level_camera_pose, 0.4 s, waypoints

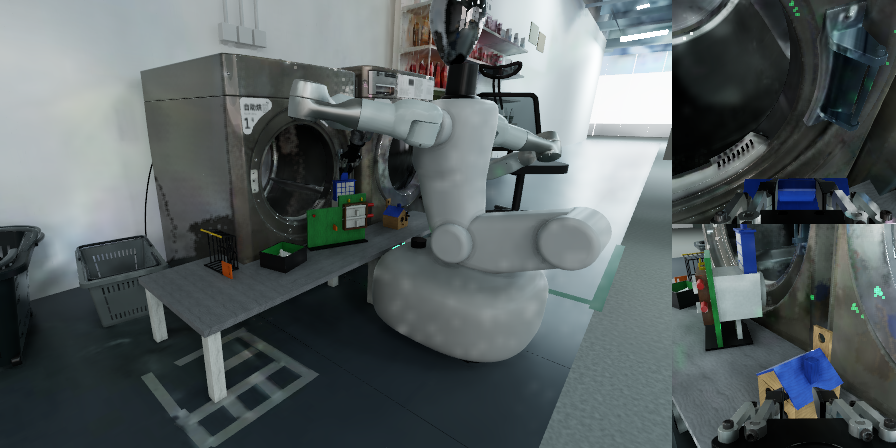R 431 374 1693, -92 37 -15, -16 0 99, 29. L 37 232 1523, -26 79 55, 90 -1 44, 34. Camera 758, 0 29 96, 100 -1 0
R608593673408537485484500599029 L509558631474579555590499544034

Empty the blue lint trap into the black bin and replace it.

L509563631474579555590500544000
